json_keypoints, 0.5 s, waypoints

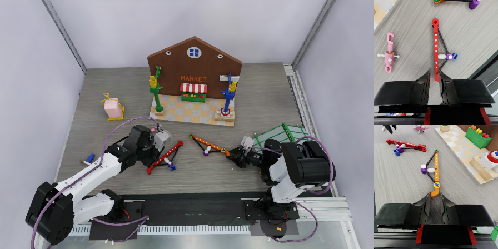R 231 -165 19, 47 84 -28, 87 -49 1, 24. L 205 152 62, 39 -45 -80, -76 -66 0, 20. Camera -162 7 966, 50 1 -87, -1 -100 -2
{"right": {"points": [173.9, -265.3, 51.9, 211.7, -154.3, 18.3, 249.8, -175.7, 18.9]}, "left": {"points": [158.6, 205.5, 158.3, 190.2, 138.4, 61.9, 220.4, 164.6, 61.9]}}

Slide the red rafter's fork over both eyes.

{"right": {"points": [173.9, -265.3, 51.9, 221.9, -160.0, 18.5, 239.3, -169.8, 18.7]}, "left": {"points": [159.8, 202.2, 146.3, 192.3, 133.9, 51.0, 223.0, 161.0, 50.8]}}
